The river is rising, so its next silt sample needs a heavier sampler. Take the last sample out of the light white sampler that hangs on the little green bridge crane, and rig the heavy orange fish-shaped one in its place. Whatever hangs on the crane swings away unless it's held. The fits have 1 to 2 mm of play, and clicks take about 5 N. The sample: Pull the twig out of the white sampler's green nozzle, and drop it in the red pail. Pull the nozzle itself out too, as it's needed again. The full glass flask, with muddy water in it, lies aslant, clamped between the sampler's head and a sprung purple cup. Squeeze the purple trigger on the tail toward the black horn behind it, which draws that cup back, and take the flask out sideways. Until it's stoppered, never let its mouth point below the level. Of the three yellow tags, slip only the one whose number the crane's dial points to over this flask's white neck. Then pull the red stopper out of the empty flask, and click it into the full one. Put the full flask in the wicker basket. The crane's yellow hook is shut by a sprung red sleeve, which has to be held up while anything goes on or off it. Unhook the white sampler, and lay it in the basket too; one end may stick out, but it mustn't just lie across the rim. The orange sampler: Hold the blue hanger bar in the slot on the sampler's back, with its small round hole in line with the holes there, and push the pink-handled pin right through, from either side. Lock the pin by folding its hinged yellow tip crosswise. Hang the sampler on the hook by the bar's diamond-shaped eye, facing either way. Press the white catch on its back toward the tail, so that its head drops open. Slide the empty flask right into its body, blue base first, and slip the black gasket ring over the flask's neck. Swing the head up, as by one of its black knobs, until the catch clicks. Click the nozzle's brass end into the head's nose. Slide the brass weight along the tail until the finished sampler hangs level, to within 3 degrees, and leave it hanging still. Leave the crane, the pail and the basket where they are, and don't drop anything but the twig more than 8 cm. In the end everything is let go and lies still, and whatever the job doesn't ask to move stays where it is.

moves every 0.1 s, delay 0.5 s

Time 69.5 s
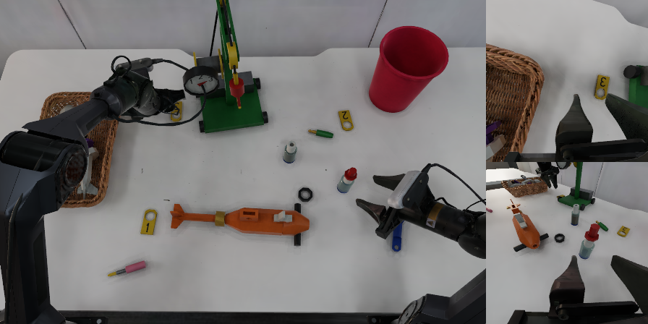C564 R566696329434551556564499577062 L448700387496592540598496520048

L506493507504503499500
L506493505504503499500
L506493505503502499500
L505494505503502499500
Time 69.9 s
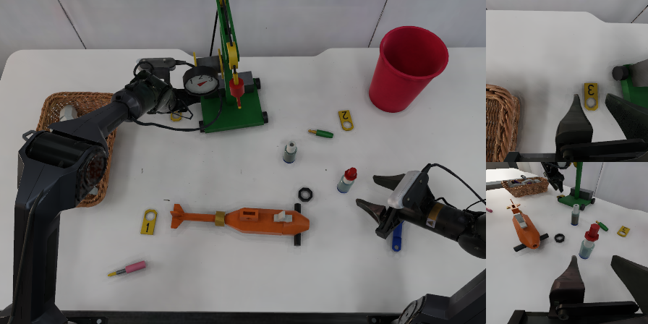C564 R566696329434551556564499577062 L455703391496589546600502505048

L504495503
L503496503
L502497501
L500497501
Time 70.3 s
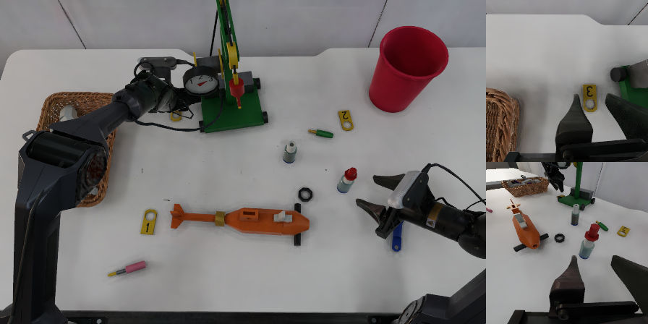C564 R566696329434551556564499577062 L455702392497588547600502503048

L500498500
hold
hold
hold
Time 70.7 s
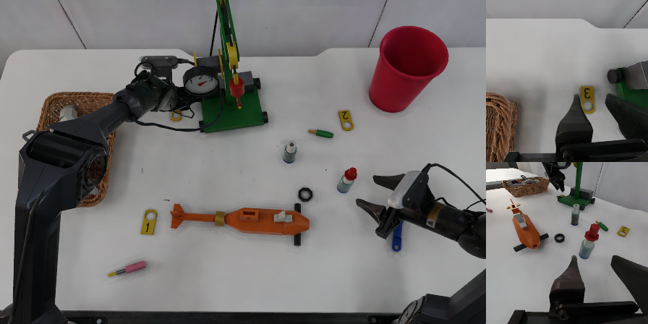C564 R566696329434551556564499577062 L456702393498587549600501502048

L500508504
L501515508
L501520510
L501525509
L499525507
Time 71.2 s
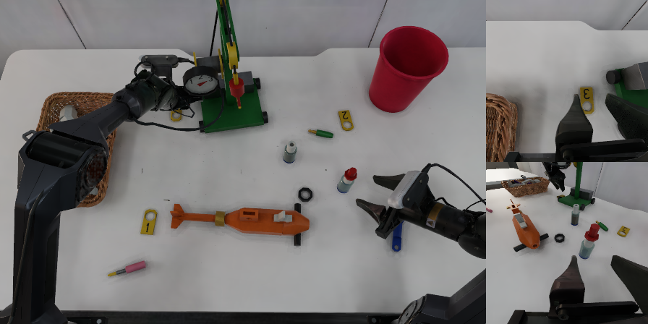C564 R566696329434551556564499577062 L457701393499587549600501501048

L498523507
L497516505
L496510503
L496505502
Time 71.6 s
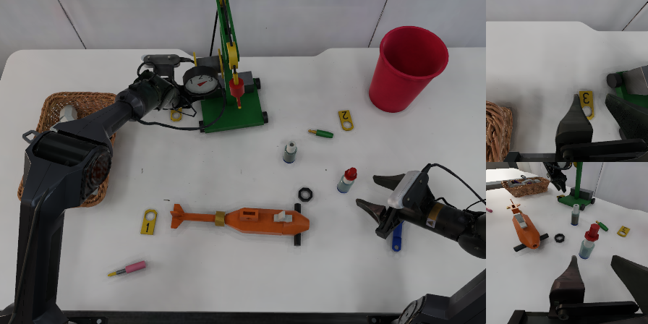C564 R566696329434551556564499577062 L457704396499587550600500501048

L496504502
L496504502
L496505501
L497504500
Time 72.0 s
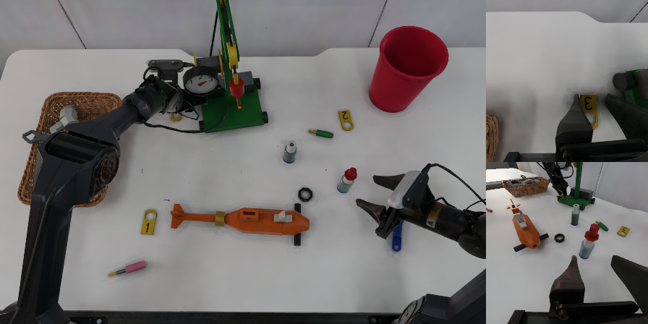C564 R566696329434551556564499577062 L458710397499587549600501501048

L497503500
L498502500
hold
hold
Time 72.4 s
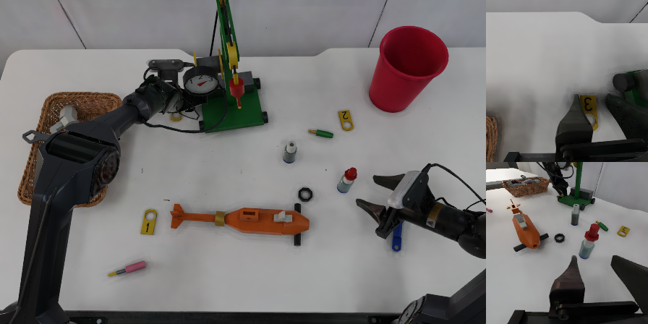C564 R566696329434551556564499577062 L458710397499587550600500501048

hold
L500500500500500500460
L500500500500500500460
L499501500500500500467
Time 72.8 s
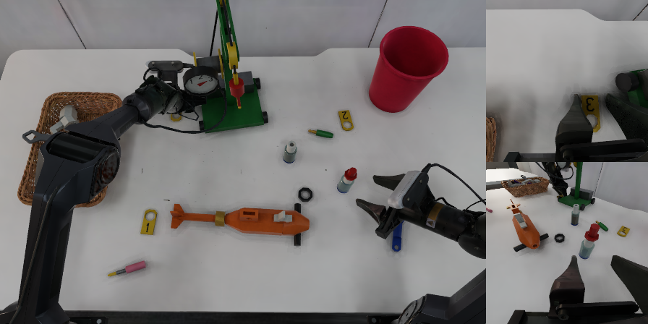C564 R566696329434551556564499577062 L458711397499587549600501501048

L500500500500500500474
L500500500500500500474
L500500500500500500474
hold
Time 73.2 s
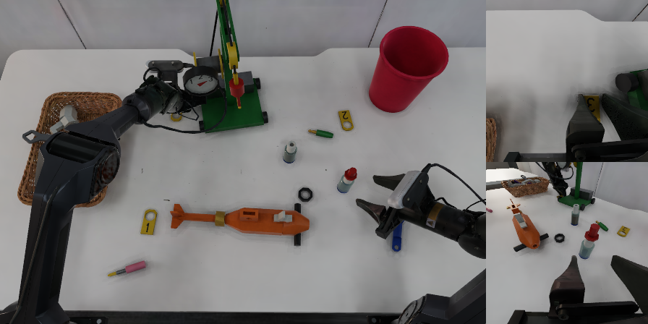C564 R566696329434551556564499577062 L458711397499587549600501501033

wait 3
L500492499
L499483498
L497481487498501500490
L494481475496502500490
L492487466494502501490
L492494461494502500490
L495497460495503500490
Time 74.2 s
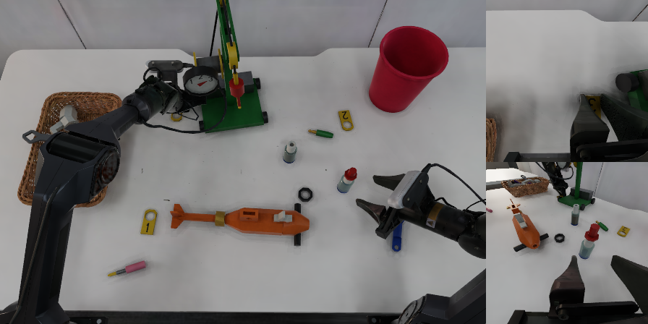C564 R567696329434551556564499577062 L458710398499587549600501501027

L498497460496504500490
L502496460496505500490
L504495460496505500490
L510495460496506501490
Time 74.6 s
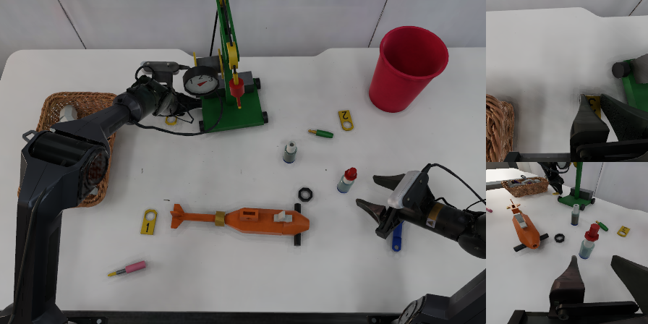C564 R567696329434551556564499577062 L455706390499589545600502498027

L514495460496507502490
L518495460495507503490
L519495461495507504490
L520494461495506504490
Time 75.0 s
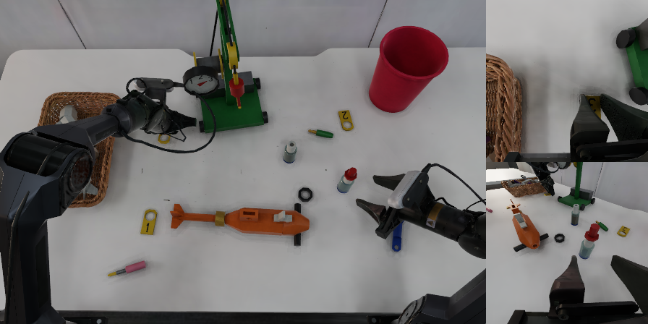C564 R567696329434551556564499577062 L453706377499592540600503495027

L520494460494506505490
L521494460494506505490
L522494461494505505490
L524494462495505505490
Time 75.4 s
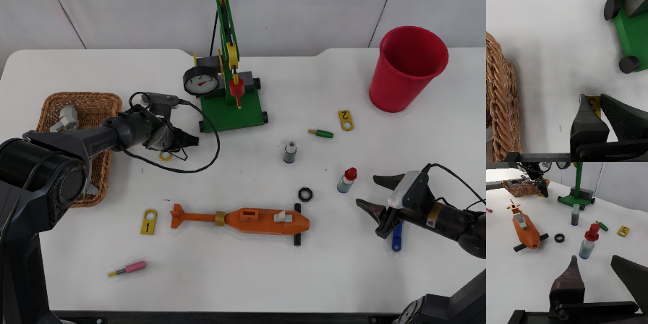C564 R567696329434551556564499577062 L456705364500594535599505487027

L525494463495506505490
L528493469497507506490
L530493474497508507490
L535492484499508506490
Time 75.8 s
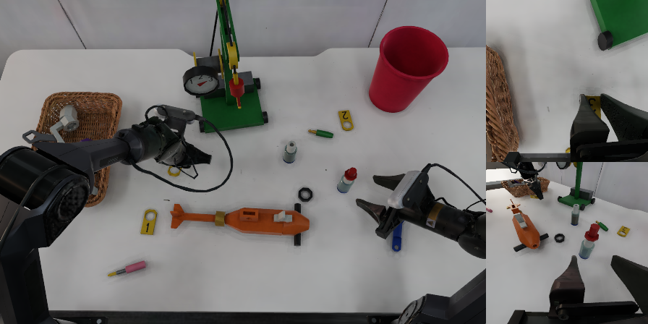C564 R567696329434551556564499577062 L463703353498595530597509479027

L538493492501509505490
L538494496501508504490
L537494498500508504490
L537494498500507503490
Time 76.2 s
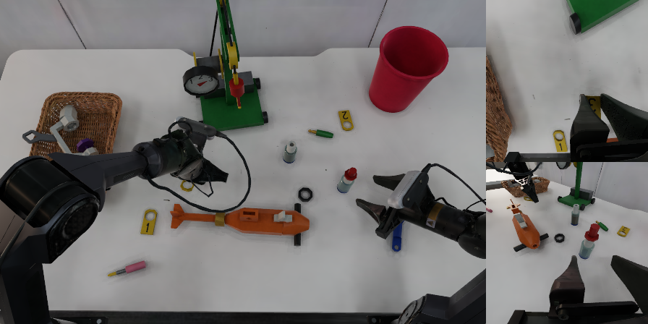C564 R567696329434551556564499577062 L473702343496596527595513470027

L537494497499506501490
L537494497499505500490
L538492498499505499490
L536489502500505497490
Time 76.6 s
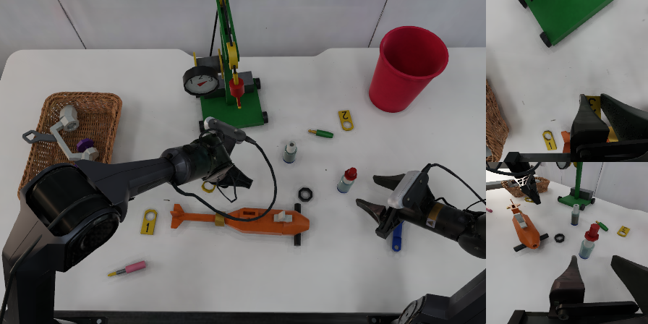C564 R567696329434551556564499577062 L486699342495595529591517462027

L535487505500504496490
L533486510500503495490
L532486513500503494490
L531487514501503493490
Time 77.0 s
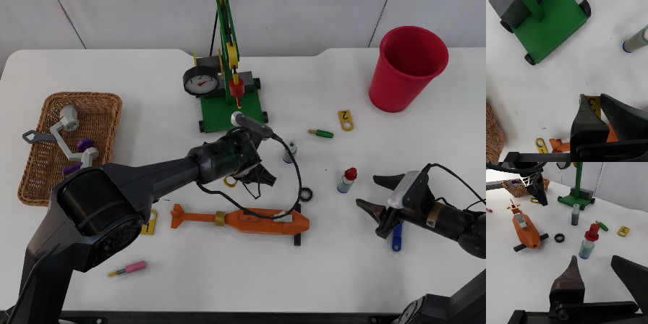C564 R567696329434551556564499577062 L499697344497595531588517456027

L530488516501503493490
L529491519502503493490
L528493520502503492490
L528497522503502492490
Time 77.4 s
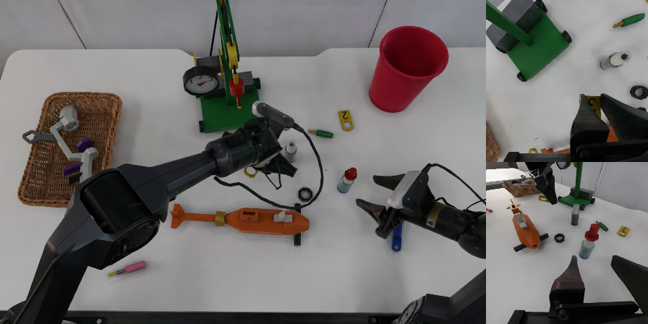C564 R567696329434551556564499577062 L510693348504594533587513453027

L528500523504502492490
L525502520504501493490
L521503516504501494490
L512502508502501496490
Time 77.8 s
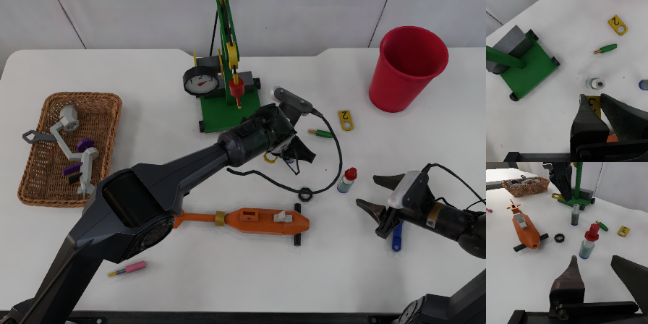C564 R567696329434551556564499577062 L522689355514592536586507449027

L506501502
L503498500
L503497499
L503497499
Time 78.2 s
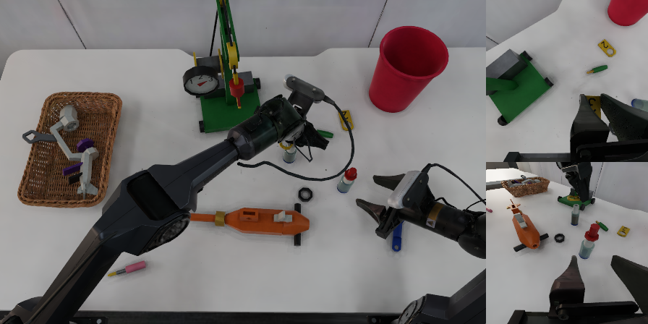C564 R567696329434551556564499577062 L531690363522588541585503448027

L503498499
L502498499
L502498500
hold
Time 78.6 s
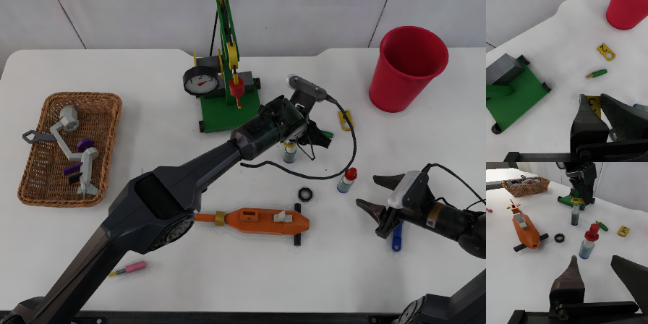C564 R567696329434551556564499577062 L532691365524587542585502447027

hold
hold
hold
hold
L499502498
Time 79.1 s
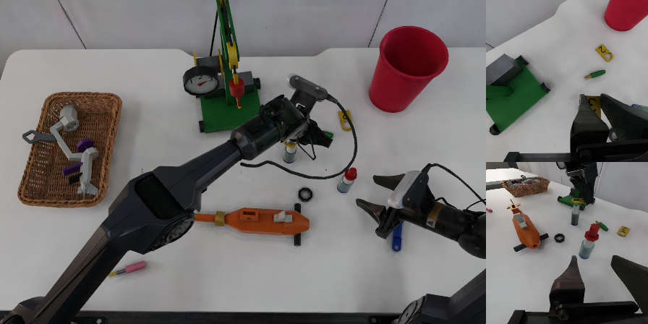C564 R567696329434551556564499577062 L533690365525587542585501447027

L499504496
L499506497
L499505499
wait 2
L500498501
L500498500
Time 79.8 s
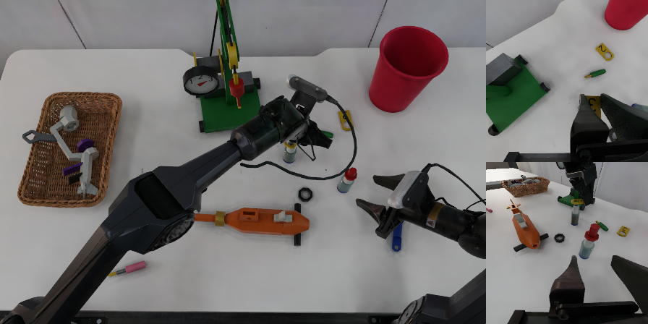C564 R567696329434551556564499577062 L532692364525588541585501447027

L500498500
L500498500
hold
hold
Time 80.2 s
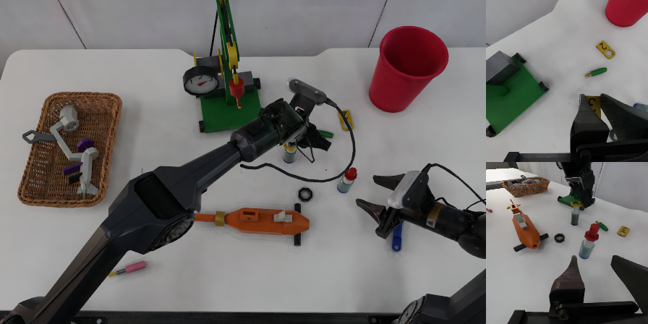C564 R567696329434551556564499577062 L532693364525588541585501447027

hold
hold
hold
hold
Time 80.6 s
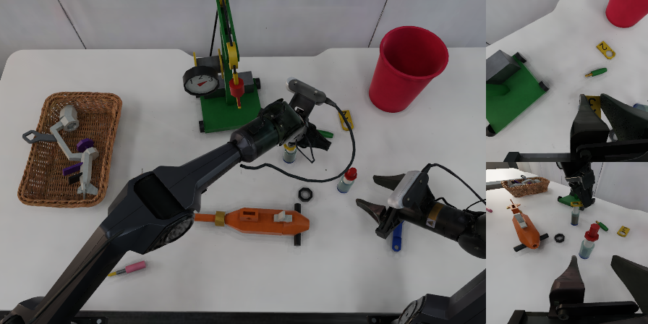C564 R567696329434551556564499577062 L532693364525588541585501447027

L502499500
L504499500
L503499499
L502502498
L500506497
L500506497
L501506497
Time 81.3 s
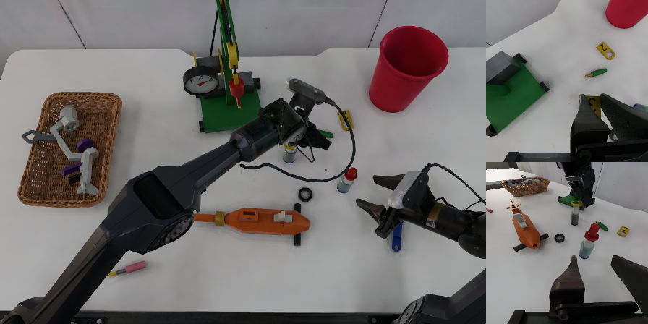C564 R567696329434551556564499577062 L533692365525587542585501448027

L501506497
L500505497
L500503498
L500502499
hold
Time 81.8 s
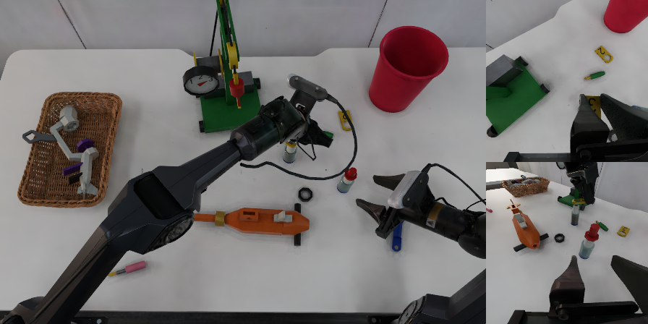C564 R567696329434551556564499577062 L533691365526587543585500448027

hold
hold
hold
hold
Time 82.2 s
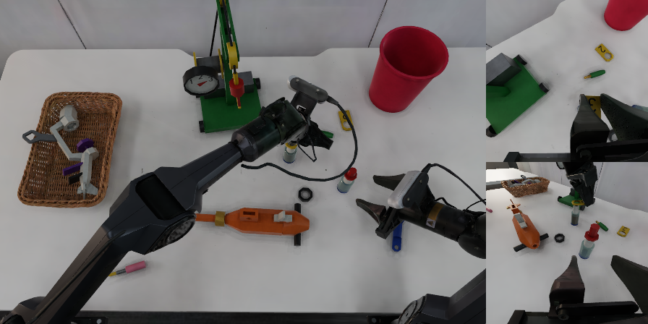C564 R567696329434551556564499577062 L533692364525587542585501447027

L501500500
L501501499
L501503500
L501504500
L500506500
L501507500
L501505501
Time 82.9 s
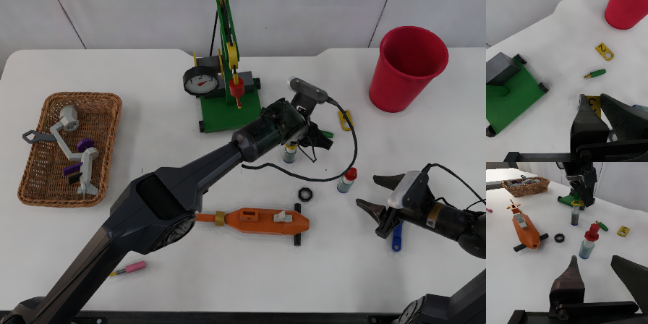C564 R567696329434551556564499577062 L533692364525587542585501447027

L501507501
L501509501
L501509501
L500509501
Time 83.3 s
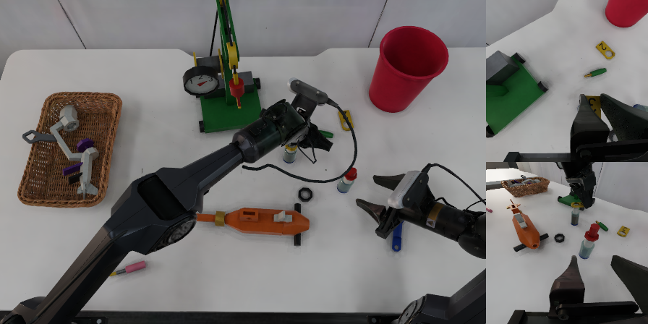C564 R567696329434551556564499577062 L533693364525588542585501447027

L500510501
L500507501
L500505501
L500503501
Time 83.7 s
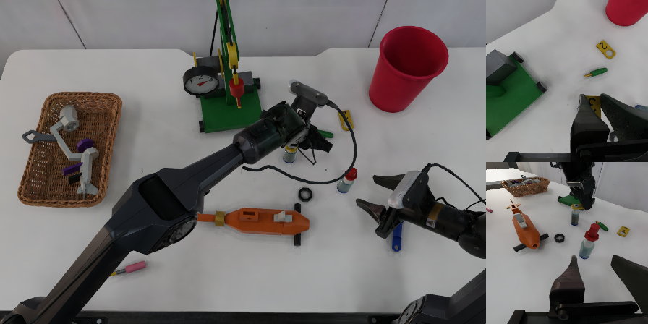C564 R567696329434551556564499577062 L534695364525588542585501447027

L500502501
hold
hold
hold
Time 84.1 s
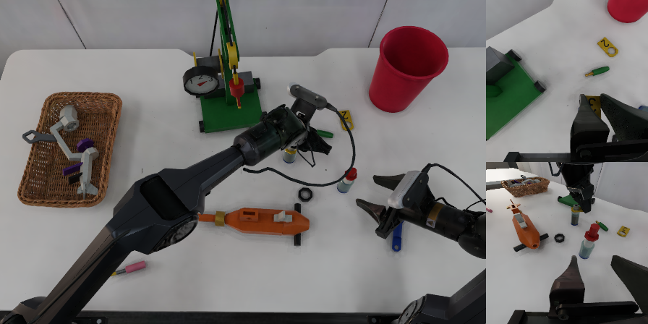C564 R567696329434551556564499577062 L533697364525588541585501447027

hold
hold
hold
hold
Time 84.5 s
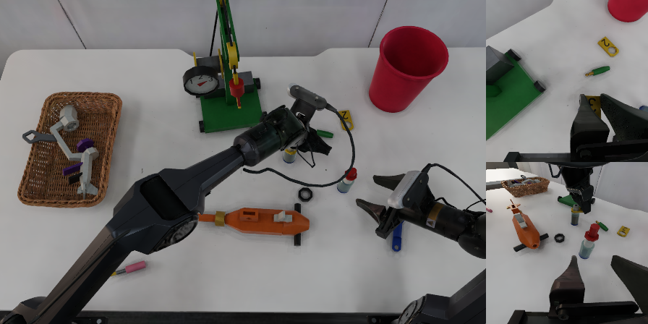C564 R567696329434551556564499577062 L533698364525588542585501447027

R500501500 L500499501500500500536
L500499500500500500536
L498492498500500500528
L497484496500500500508
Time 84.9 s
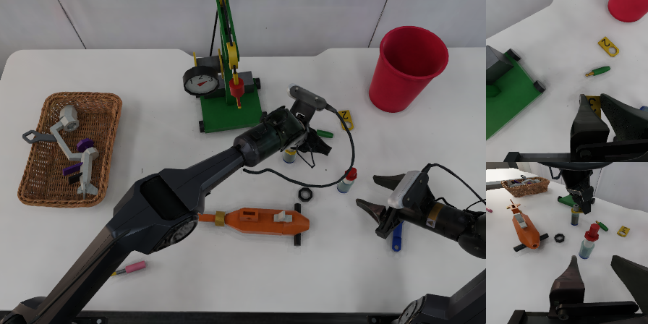C564 R567696329434551556564499577062 L533698364525587542585501447027

L499475497504501499500
L502468499507502497500
L510472504514507494500
L517479507519511492500
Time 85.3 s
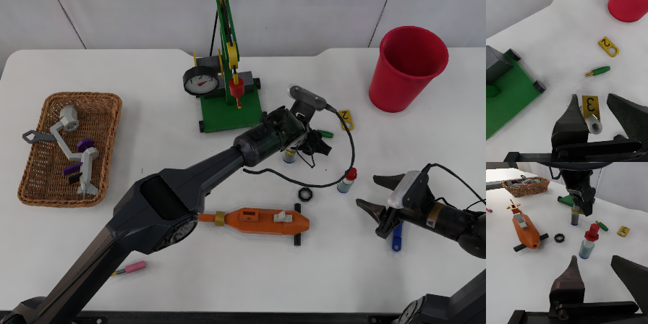C564 R567696329434551556564499577062 L533698364525587542585501447057

L524484502522517490500
L528485495522521488500
L531484480518526487500
L533483469515529486500
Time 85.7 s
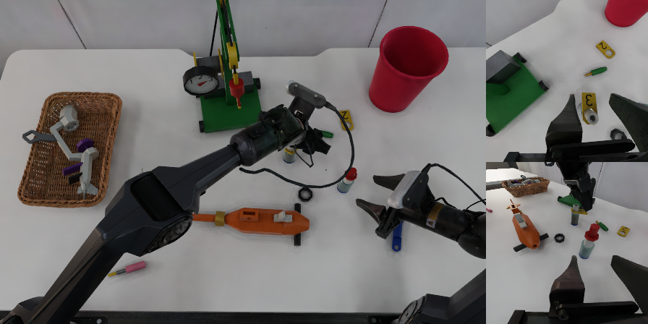C564 R567696329434551556564499577062 L533692363526585545584502446061

L530484456510531486500
L526485446507531486500
L520488442501529488500
L515490443499527490500
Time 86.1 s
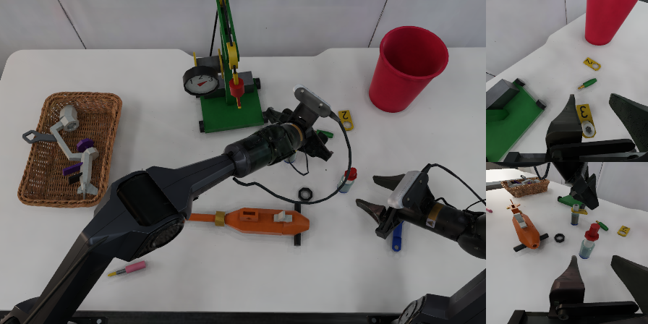C564 R566696329434551556564499576062 L538690364540573555576507435061

L510491455498520492500
L507492466498514494500
L504493481499508496500
L502493491500504497500
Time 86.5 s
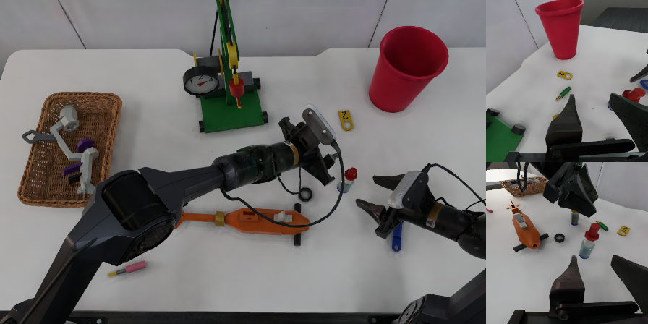C564 R566696329434551556564499576062 L547687350570557543549507413061

L501494497
L501494500
L501494501
L501494501
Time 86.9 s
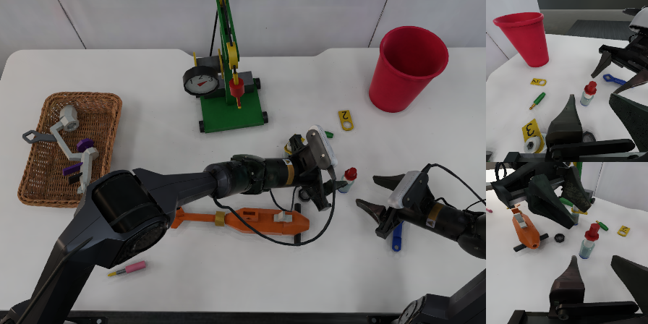C564 R566696329434551556564499576062 L550686336582552525528501404061

L500495501
L500496501
hold
hold
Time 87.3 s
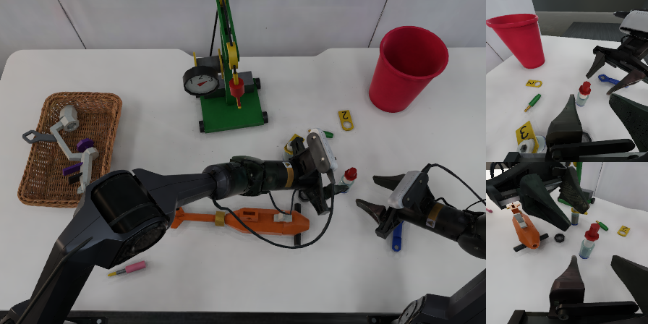C564 R566696329434551556564499576062 L551686334583551522526500403061

hold
hold
R495503505500500500488 L506503502500500500472
R491506510500500500488 L513506503500500501472
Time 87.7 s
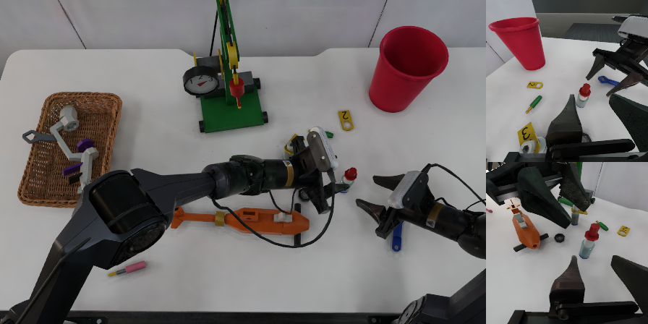C564 R566696329434551556564499576062 L551685334583550523526501403061

R486509515501500500494 L517508504500499501485
R484510519 L518513503
R485509518 L516515503
R486508517 L514514503
R488507514 L512513503
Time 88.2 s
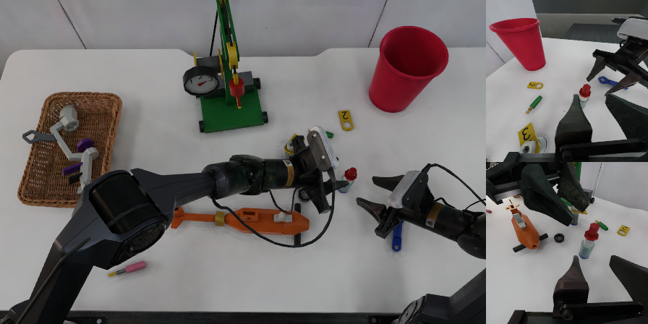C564 R567696330435551556565500576056 L551684334584550523526501403048

R488507513 L511513503
R492503509 L507511502
R496500506 L504509501
R499498504 L501507501
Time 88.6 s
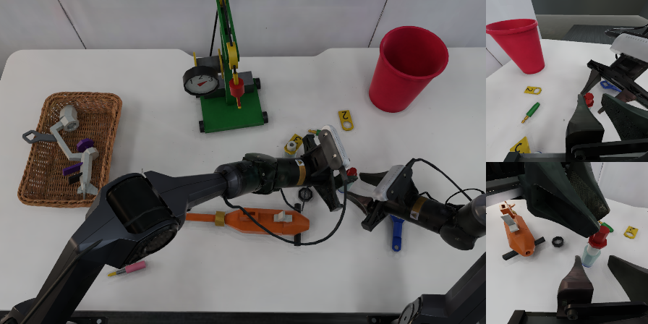C564 R561700335435551556565501576050 L557686336584549523526501403034

R499498503 L501506501
R498498503 L501506501
R498497503 L501505501
R499497502 L500505500
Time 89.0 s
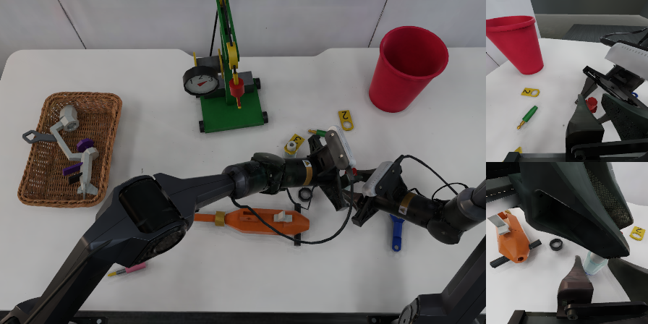C564 R558703338435552556566501575050 L560688337584550523526501403034

R499498502 L500503500
hold
hold
hold
